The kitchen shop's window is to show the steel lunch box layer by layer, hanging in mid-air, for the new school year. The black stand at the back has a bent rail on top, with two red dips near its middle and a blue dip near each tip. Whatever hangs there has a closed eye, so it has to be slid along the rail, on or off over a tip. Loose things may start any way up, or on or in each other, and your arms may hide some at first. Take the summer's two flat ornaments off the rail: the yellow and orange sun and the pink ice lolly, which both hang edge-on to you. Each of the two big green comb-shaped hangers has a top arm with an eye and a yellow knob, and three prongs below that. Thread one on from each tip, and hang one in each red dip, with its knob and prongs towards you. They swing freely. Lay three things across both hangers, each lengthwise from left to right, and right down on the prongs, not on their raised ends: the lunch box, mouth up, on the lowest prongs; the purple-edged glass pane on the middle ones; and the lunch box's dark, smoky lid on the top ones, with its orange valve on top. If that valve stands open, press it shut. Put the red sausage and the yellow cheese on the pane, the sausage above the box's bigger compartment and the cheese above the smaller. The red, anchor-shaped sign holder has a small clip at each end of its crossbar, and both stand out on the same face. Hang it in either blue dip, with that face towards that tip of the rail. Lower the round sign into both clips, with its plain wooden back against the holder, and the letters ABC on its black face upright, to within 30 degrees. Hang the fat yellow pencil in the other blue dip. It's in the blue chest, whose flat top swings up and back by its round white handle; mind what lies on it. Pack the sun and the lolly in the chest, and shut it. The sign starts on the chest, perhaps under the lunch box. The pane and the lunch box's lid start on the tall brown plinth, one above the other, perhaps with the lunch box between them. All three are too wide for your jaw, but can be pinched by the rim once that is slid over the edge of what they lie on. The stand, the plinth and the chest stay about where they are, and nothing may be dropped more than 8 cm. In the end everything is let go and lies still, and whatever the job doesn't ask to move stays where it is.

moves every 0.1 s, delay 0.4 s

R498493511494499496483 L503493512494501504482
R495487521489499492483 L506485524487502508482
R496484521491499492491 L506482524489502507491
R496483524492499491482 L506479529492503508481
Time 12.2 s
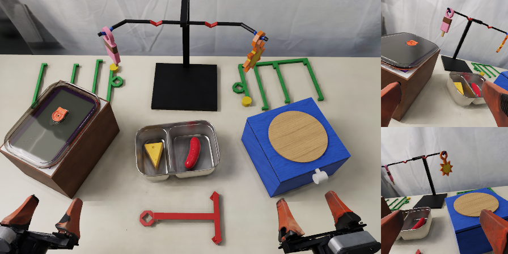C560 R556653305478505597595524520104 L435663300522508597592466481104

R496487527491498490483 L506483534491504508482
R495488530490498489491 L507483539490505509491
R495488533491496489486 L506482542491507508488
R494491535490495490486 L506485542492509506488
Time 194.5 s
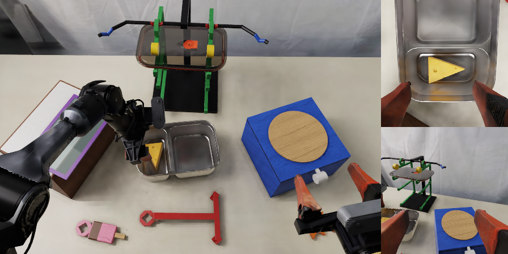C560 R558630308483516597598497518090 L472687350532594505515500401079

hold
hold
hold
hold
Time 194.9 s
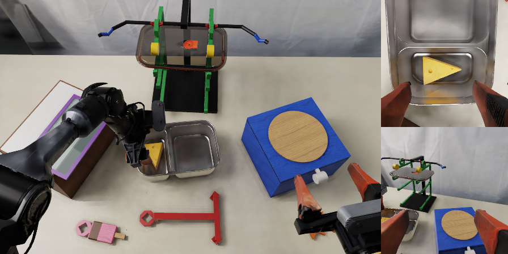C560 R558630308483516597598497518090 L472689348532595502515497401079

L503509501
L505517501500498499500
L507524502
L507524502
L505517502
L504514502
L504512502
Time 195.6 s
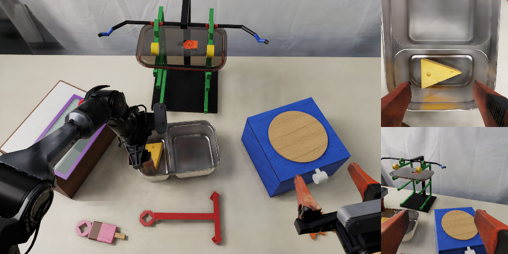C560 R558630308483516597598497518090 L473693348533594502516497401079

L504512502
L503510502
L502508502
L502508501
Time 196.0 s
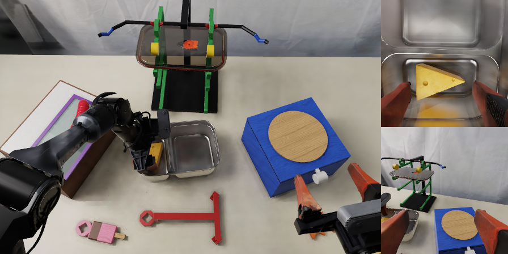C560 R558630308483516597598497518090 L475699348533594502516497401079

L502508501
L502508501
L502505501
L501502501
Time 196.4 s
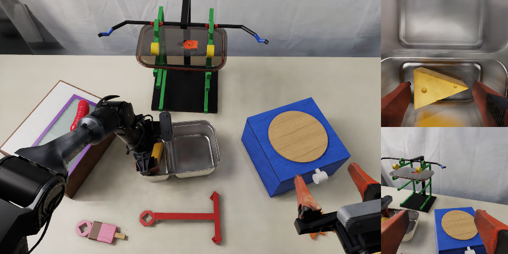C560 R558630308483516597598497518090 L476702349533594503516497401079

L500500500501500500480
L499500500500500501480
L499500500500500501490
L500499500500500500494
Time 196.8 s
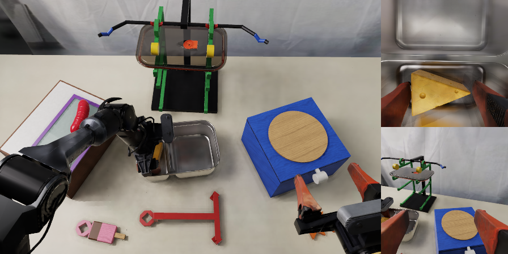C560 R558630308483516597598497518090 L476704349533594503516497401079

L500499500500500500495
L499499500500500501495
L499499500500500500505
hold
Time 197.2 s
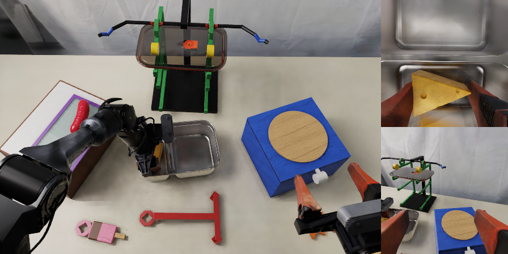C560 R558630308483516597598497518090 L476704349533594503516497401065

L498482503502500500500
L497464505
L497454505
L497450504
L496454501502497500500
L493457499501496500500
L486461494501488497500
L480464489501481494500
L476464487500476492500
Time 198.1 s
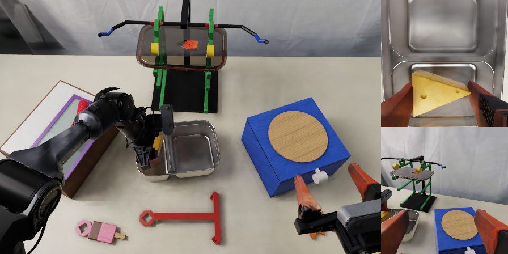C560 R558630308483516597598497518090 L477692349533594504515498401065

L477463487500475490500
L478461489502475490500
L478461489502475490500
L473464489503474492500
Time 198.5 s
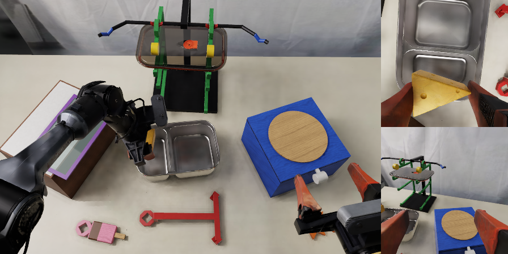C560 R558630308483516597598497518090 L471680344534594508530497405065

L469466490504474493500
L466470490504474494500
L464473491505474496500
L460479492506474497500
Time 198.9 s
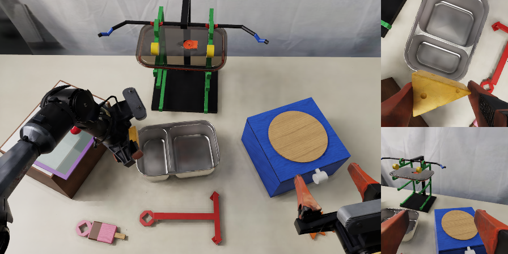C560 R558630308483516597598497518090 L465670340538591518551495414065

L457482493506474499500
L454487496506474500500
L453489497506474501500
L452494499507474501500
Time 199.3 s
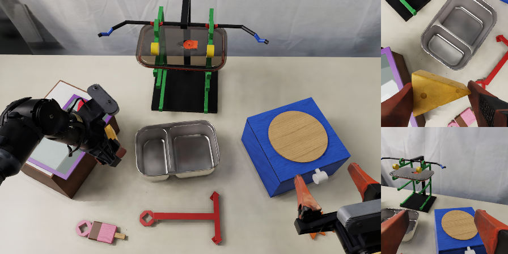C560 R558630308483516597598497518090 L455661334536588531572494431065

L452496501507474502500
L455501506506476502500
L460504509504479502500
L467505510503482501500
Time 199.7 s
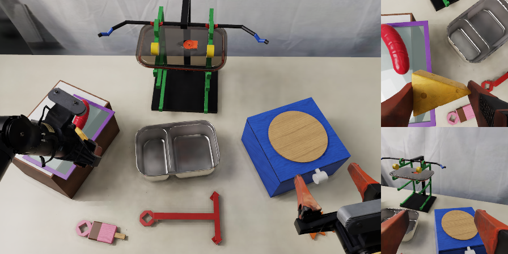C560 R558630308483516597598497518090 L442658330525587543588497453065

L475507509498486501500
L481510509493489500500
L487509508493493500500
L491508505494495500500
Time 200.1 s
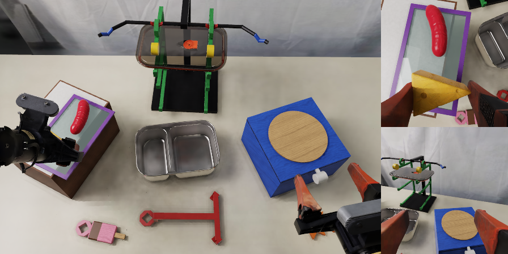C560 R558630308483516597598497518090 L429659330512585551597501476065

L494507503496497500500
L495507503497498500500
L495507503497498500500
L496505503
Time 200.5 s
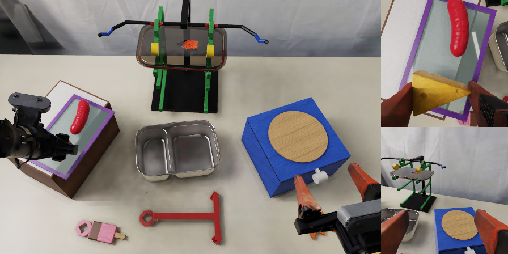C560 R558630308483516597598497518090 L425662331507589546599500486065

L496502503
L496499503
L498500502500500500515
L500502502500501500515
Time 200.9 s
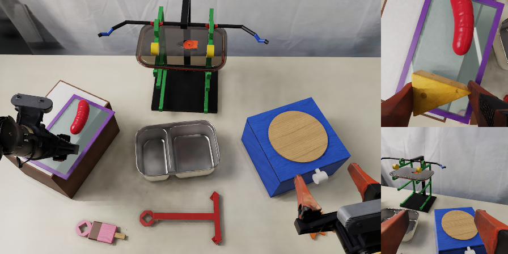C560 R558630308483516597598497518090 L425665332506591542599499487065

L501502501500501500509
L500502501
L499501501
L499501501
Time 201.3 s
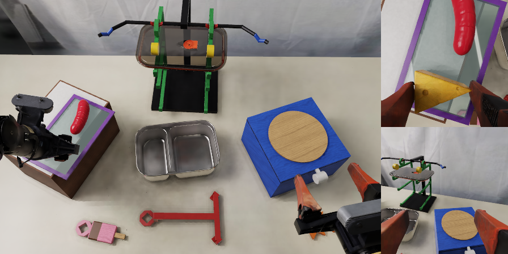C560 R558630308483516597598497518090 L425665332506591541599499488074

L499501502
L500502502
L500501501
hold
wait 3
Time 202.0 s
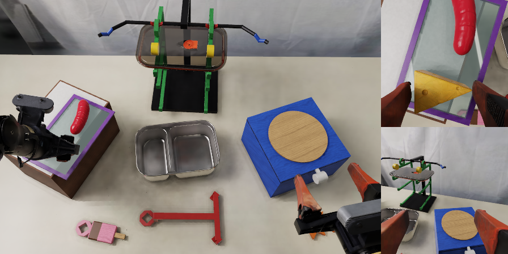C560 R558630308483516597598497518090 L425666332506591541599499487079

hold
hold
L498488496501499500500
L496475492502498500500
L500464489
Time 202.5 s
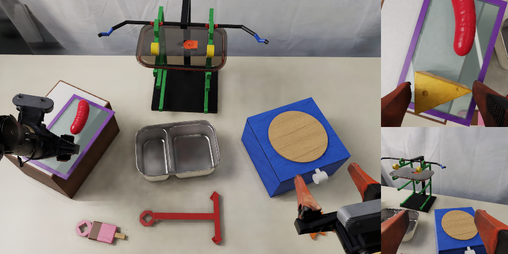C560 R558630308483516597598497518090 L425666332506591541599499487079

L504456488502500501500
L517468497502500501480
L528482507501500501480
L536492514501499501490
L526497511
L526502511499498500482
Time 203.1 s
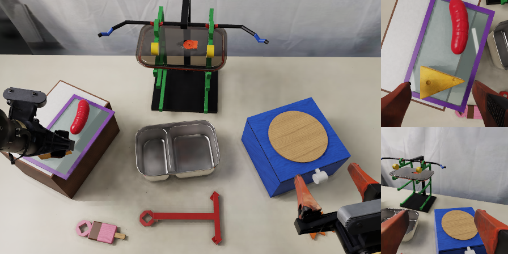C560 R558630308483516597598497518090 L426655330506590543599499487070

L530505513499498499482
L537507515499498499491
L528505512
L527507512500497499482
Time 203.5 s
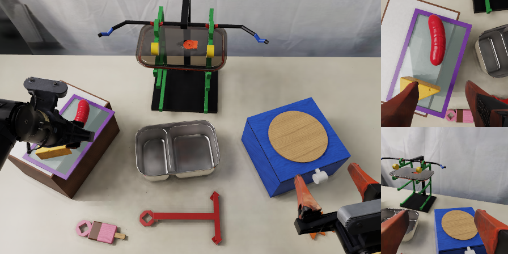C560 R558630308483516597598497518090 L436654334506590544599500487056

L530510512500497499482
L535514514499496498491
L527510511500497499500
L526512510499496499500
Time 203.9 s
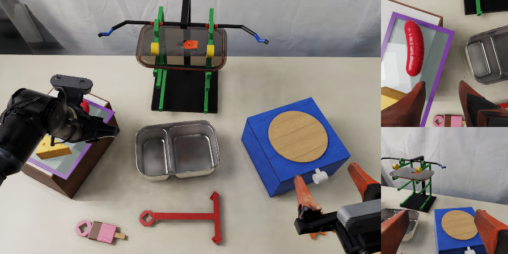C560 R558630308483516597598497518090 L447658338506591541599499488034

L529514510499496499500
L534518511498495498500
L525512509499497499500
L524514508499496499500
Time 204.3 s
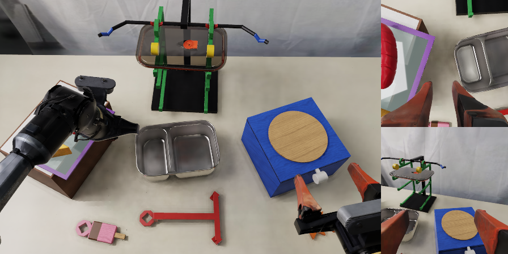C560 R558630308483516597598497518090 L456663341506592539600497491026

L526517509499495499500
L531522509498494499500
L523516507499495500500
L522517507499495500500
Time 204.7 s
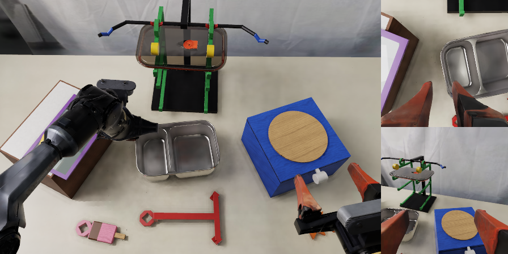C560 R558630308483516597598497518090 L465669343506593536600496495025

L523518508499494500500
L524520508499493500500
L522518506499494500500
L518513506500495500500
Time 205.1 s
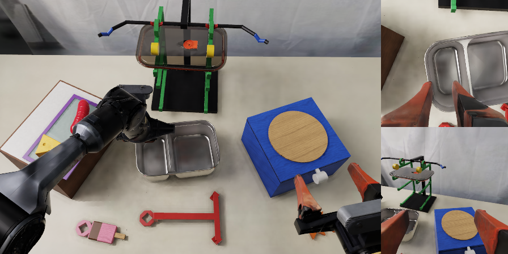C560 R558630308483516597598497518090 L473677345504594533600496500025

L515509506501495501500
L512506505501496501500
L510505504501496501500
L508503503501497501500
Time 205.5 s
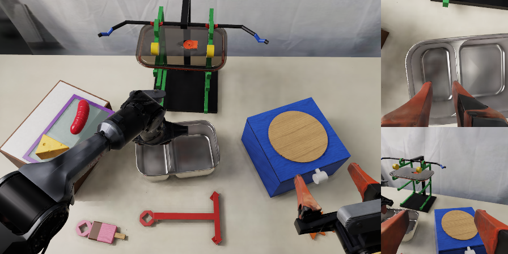C560 R558630308483516597598497518090 L480684347502595530600496507025

L506503502
L506502502501498501500
L506502502500497501500
L506501502
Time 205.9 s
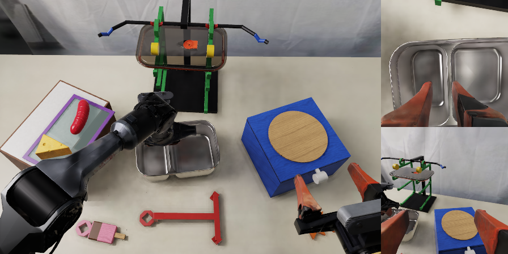C560 R558630308483516597598497518090 L485688348500595530599496511025

L503499501
L501498500
L500497500
L499497499
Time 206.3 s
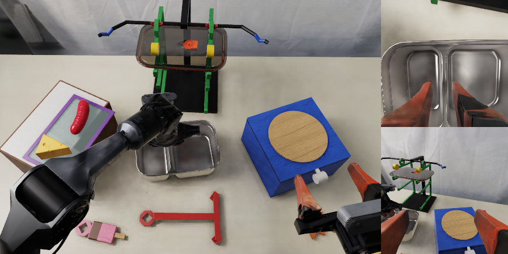C560 R558630308483516597598497518090 L487690349500595531599496514025

L499496499
L499496499
L499497499
L500497500
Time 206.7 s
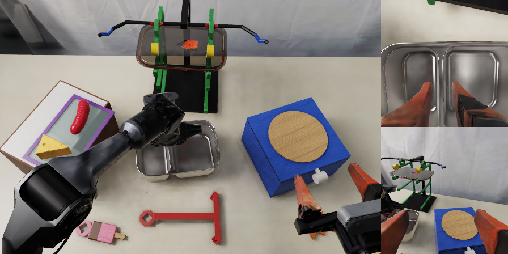C560 R558630308483516597598497518090 L488691350499595531599496514025

hold
hold
hold
hold
hold
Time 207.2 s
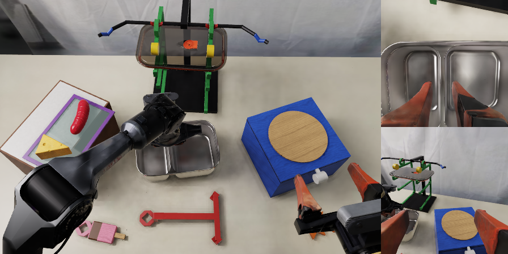C560 R558630308483516597598497518090 L487690349498595530599497514025

L498511503
L497520506
L496521506
L497525506
L497524506
L496522507
L495517506
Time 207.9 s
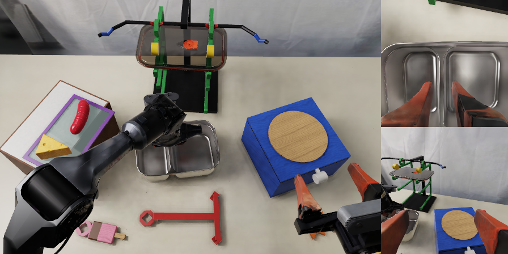C560 R558630308483516597598497518090 L488692350498595531599497514025

L495515505
L496514505
L496515504
L496514504
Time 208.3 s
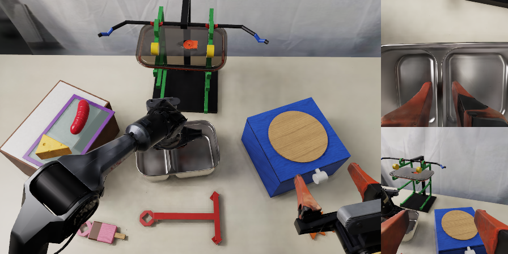C560 R558630308483516597598497518090 L488698351498595530599497513025

L495511503
L495508503
L497504502500499500474
L500501501500500500474
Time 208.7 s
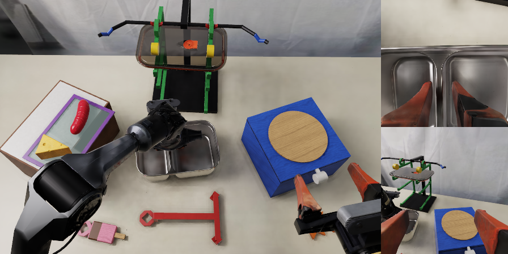C560 R558630308483516597598497518090 L488701352498595531599497513025

L500501500500500500488
L499501501500500500488
L499502501500499500488
L498502501
